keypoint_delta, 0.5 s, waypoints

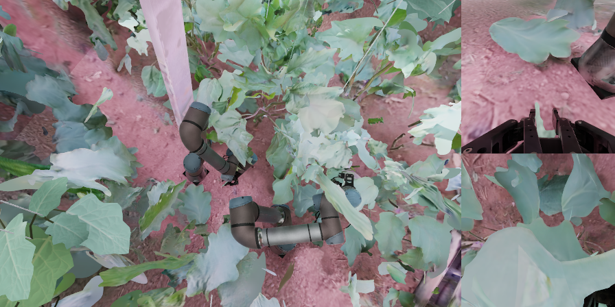R 604 1324 346, 33 86 38, -77 1 64, 88. L -39 1737 496, -58 75 -31, -54 -6 84, 30. Camera 1758, 0 92 38, 100 0 0

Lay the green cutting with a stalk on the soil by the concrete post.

L500475502499499498500499499
